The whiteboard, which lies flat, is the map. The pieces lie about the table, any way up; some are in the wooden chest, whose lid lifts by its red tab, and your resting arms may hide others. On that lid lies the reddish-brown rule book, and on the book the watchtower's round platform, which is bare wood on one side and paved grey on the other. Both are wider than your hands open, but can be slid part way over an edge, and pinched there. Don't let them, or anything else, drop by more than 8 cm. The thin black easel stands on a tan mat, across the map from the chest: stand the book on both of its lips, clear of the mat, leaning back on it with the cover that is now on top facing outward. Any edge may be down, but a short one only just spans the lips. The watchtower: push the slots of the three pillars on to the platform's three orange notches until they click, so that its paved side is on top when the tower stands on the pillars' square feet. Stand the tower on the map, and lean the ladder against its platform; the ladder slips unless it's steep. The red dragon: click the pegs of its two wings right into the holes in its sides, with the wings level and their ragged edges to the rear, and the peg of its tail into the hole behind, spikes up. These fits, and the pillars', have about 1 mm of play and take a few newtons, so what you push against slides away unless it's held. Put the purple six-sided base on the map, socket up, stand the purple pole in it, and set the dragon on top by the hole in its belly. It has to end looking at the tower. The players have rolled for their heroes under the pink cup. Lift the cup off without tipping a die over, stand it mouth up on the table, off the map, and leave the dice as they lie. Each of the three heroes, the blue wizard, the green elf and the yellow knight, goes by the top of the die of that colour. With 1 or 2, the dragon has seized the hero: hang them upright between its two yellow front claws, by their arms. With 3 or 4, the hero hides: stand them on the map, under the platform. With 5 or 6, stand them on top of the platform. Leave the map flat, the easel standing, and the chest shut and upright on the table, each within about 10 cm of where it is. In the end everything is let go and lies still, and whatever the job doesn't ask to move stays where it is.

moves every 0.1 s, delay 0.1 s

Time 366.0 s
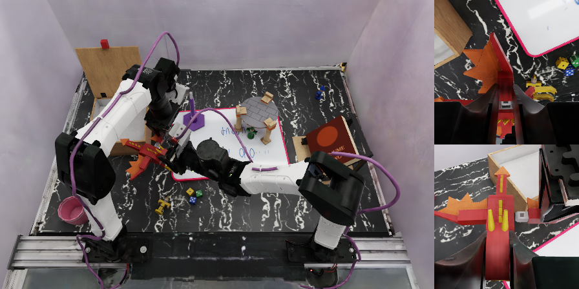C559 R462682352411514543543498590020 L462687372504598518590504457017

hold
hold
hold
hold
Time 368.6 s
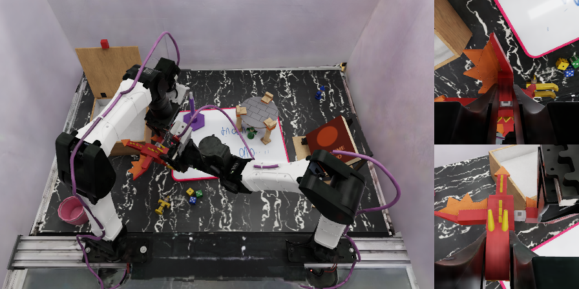C559 R463683353410514540540498591020 L462687372504598518590504457017

R500498502
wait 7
R501499503
R502499506
R503499508
R504499511
R505499513
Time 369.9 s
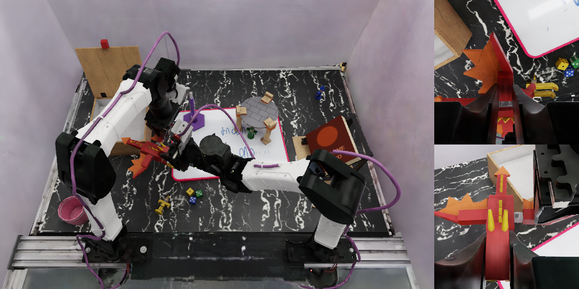C559 R463682354410514541541498591020 L462687372504598518590504457017

R506499515
R506499514 L499500498
R505499512 L498500498
R502499507 L498500498
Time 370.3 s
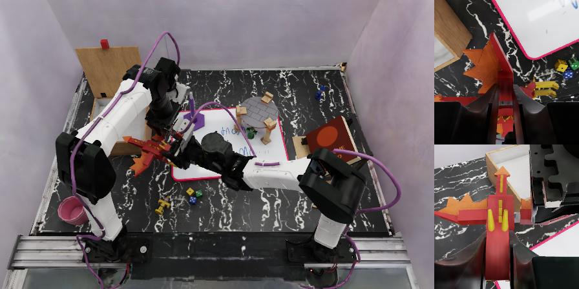C559 R464682356409514540540498592020 L462687373505598519590504457017

R500499503 L498500498
R499499501 L498500498
L498500498
R499499502 L498500498
R500499503
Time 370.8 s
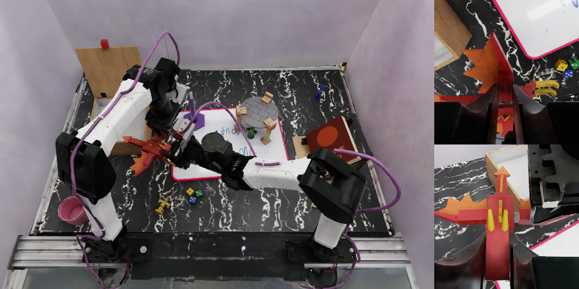C559 R464682355409514540540498592020 L462687372504598519590504457017

R500499504
R500499504
R500499504
R500499504
R500499504
R500499504
R502499506
R503499509
R504499511
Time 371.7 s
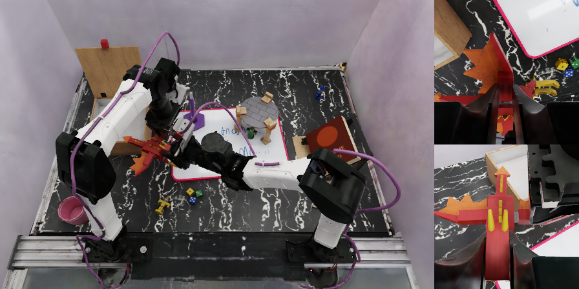C559 R464682356410514540540498591020 L462687372504598518590504457017

R505499513
R504498511
R502499507
R502499507
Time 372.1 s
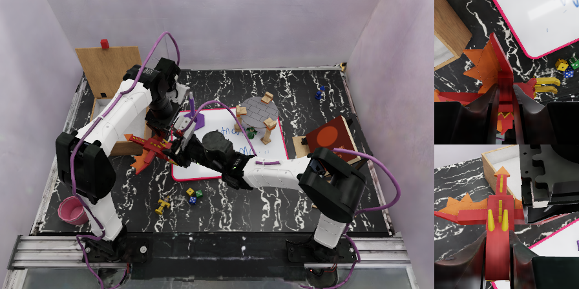C559 R465682357410514541541498591020 L462687372504598519590504457017

R501499504
R500499501
R499499498
R498499496
R498499496
R498499497
R499499498
hold
